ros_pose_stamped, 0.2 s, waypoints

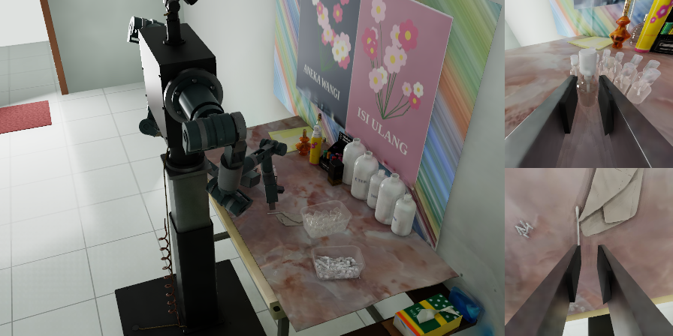R 374 -5 59, 11 -3 -99, -27 -96 0, 17. L 399 275 40, 73 61 -31, 64 -77 -1, 20. Base. Camera -257 -1432 1303, 30 77 -56, 93 -36 0
right_pose: {position: {x: 0.3742, y: -0.0050, z: 0.0592}, orientation: {x: 0.989, y: -0.135, z: 0.056, w: 0.009}}
right_gripper: {position: 0.0166}
left_pose: {position: {x: 0.3994, y: 0.2755, z: 0.0402}, orientation: {x: -0.761, y: -0.276, z: -0.551, w: 0.204}}
left_gripper: {position: 0.0197}
base: {forward: 0.0000, left: 0.0000, turn_left: 0.000}

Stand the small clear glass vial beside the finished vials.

right_pose: {position: {x: 0.3701, y: 0.0058, z: 0.0435}, orientation: {x: 0.990, y: -0.141, z: 0.012, w: 0.005}}
right_gripper: {position: 0.0154}
left_pose: {position: {x: 0.4016, y: 0.2753, z: 0.0414}, orientation: {x: -0.761, y: -0.273, z: -0.553, w: 0.203}}
left_gripper: {position: 0.0160}
